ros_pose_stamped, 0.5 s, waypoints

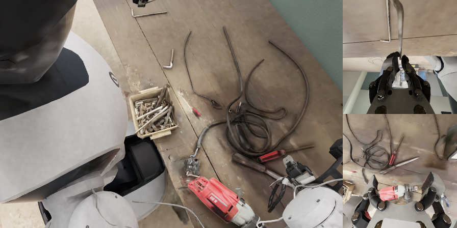R 460 -348 220, 55 14 -82, 26 -97 1, 120. L 329 433 115, -22 9 -97, -11 -99 -6, 5. Camera 145 -233 775, 14 30 -94, 91 -42 0
right_pose: {position: {x: 0.4602, y: -0.3478, z: 0.2201}, orientation: {x: -0.946, y: -0.128, z: -0.297, w: 0.035}}
right_gripper: {position: 0.1202}
left_pose: {position: {x: 0.3294, y: 0.4334, z: 0.1151}, orientation: {x: -0.992, y: 0.053, z: 0.112, w: 0.038}}
left_gripper: {position: 0.0046}

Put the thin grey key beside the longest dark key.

left_pose: {position: {x: 0.3549, y: 0.4878, z: 0.0951}, orientation: {x: -0.991, y: 0.053, z: 0.113, w: 0.039}}
left_gripper: {position: 0.0000}
